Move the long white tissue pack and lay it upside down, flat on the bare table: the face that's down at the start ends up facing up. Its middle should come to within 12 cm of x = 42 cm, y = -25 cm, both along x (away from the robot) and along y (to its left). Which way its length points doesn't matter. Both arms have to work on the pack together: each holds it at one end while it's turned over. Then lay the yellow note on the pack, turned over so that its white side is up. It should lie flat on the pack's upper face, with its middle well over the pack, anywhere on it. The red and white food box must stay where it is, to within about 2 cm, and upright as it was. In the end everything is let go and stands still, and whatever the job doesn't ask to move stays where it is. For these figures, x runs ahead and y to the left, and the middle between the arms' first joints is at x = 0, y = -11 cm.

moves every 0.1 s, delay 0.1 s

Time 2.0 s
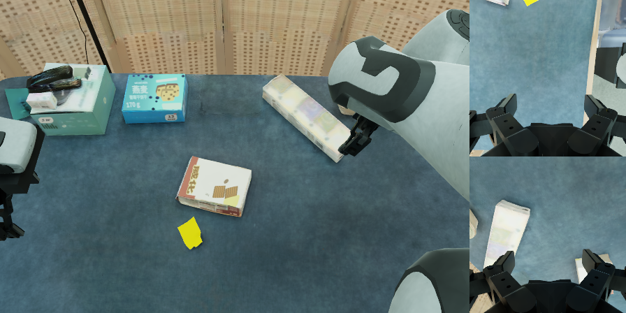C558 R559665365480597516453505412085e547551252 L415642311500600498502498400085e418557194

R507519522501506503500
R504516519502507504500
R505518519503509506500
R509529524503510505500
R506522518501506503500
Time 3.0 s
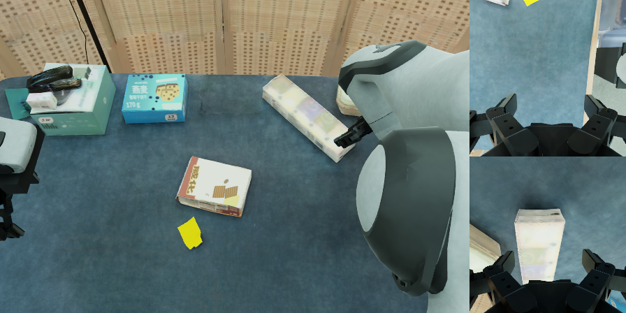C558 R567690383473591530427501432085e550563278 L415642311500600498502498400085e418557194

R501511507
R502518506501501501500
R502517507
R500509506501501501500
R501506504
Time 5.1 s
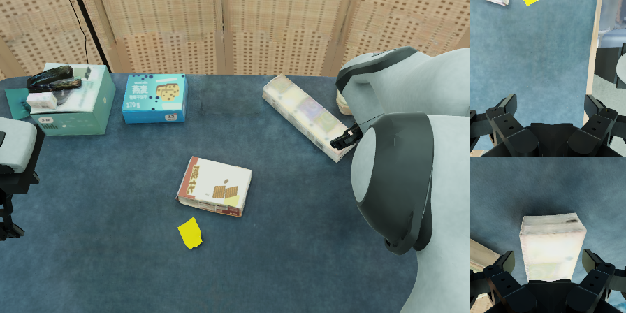C558 R569701389472590533424500435085e553570287 L415642311500600498502498400085e418557194

R498503499500502500500
R499504500
R500506500
R500507501
R500507501
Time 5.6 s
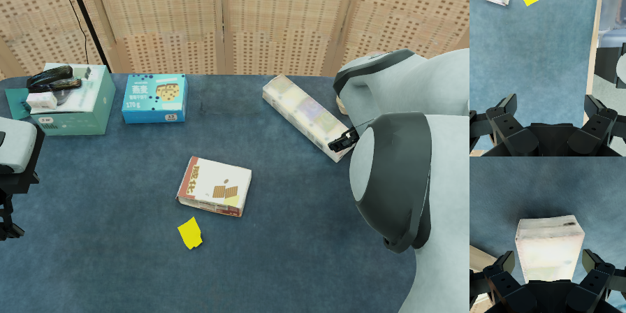C558 R568703388472590533423500436085e553571288 L415642311500600498502498400085e418557194

R500506501
R501506501
R501506501
R500507501
R500507501
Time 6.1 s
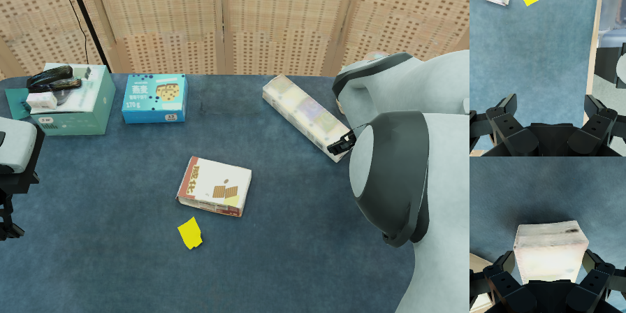C558 R568706388472590533423500436085e554573290 L415642311500600498502498400085e418557194

R500507502
R501506502
R501506501
R500506500
R500507501
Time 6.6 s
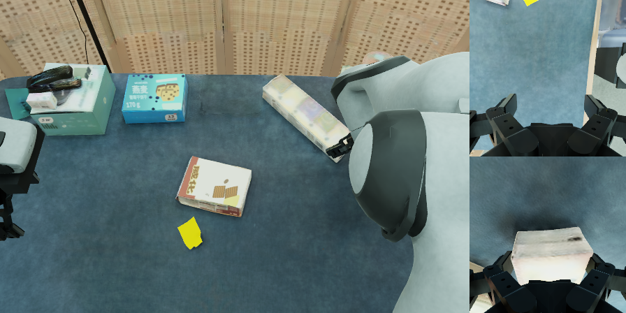C558 R568710388472590533423500436085e554575291 L415642311500600498502498400085e418557194

R500507501
R501506502
R501503501
hold
hold
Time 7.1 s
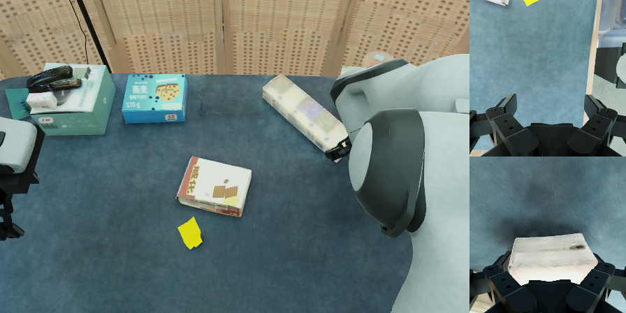C558 R568713388472590533423500436085e555577293 L415642311500600498502498400085e418557194

hold
R500499501500500500460 L513500504500501499500
R500499501500500500460 L526500508500502498500
R500500500500500500460 L536501512499502498500
R499500499500500500460 L534502513499502498500
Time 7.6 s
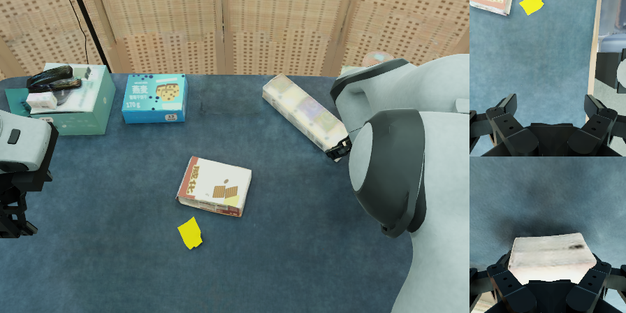C558 R568712389472590534423500436078e555577293 L422642313502600498500498400085e417556195

R499500499500500500460 L533501513500502497500
R499500499500500500460 L519500508
R500499499500500500460 L520501507500501498500
R500498499 L526502510499502497500
R500498500 L537504513499503497500
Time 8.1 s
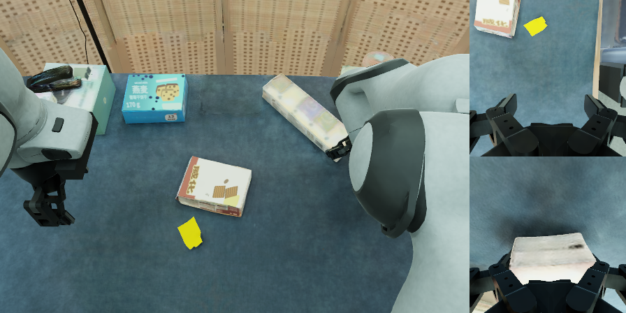C558 R568712389472590534423500436076e555576293 L436642317506600497496498400085e417554202

L522502509
R501498497 L519502507500501498500
R502498493500499500490 L525502508500502497500
R503498489500498500490 L536505512500503497500
R503498494 L522504509
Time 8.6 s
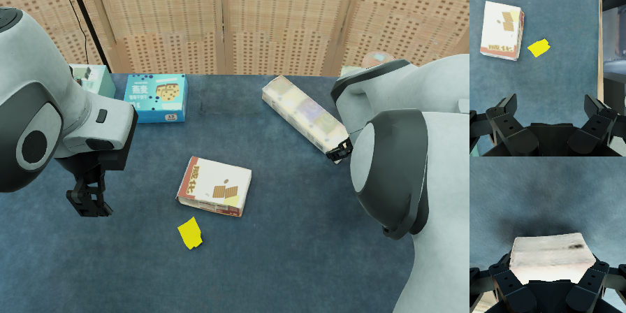C558 R568712386472590533423500436076e555575292 L451644321510599496492497400085e417551210

R504498491500498500490 L519503508499502498500
R504498486501497500490 L525503509499503497500
R505498480500496500490 L537507512499503497500
R504498488 L522506509
R504498488500498500490 L518505507500501498500
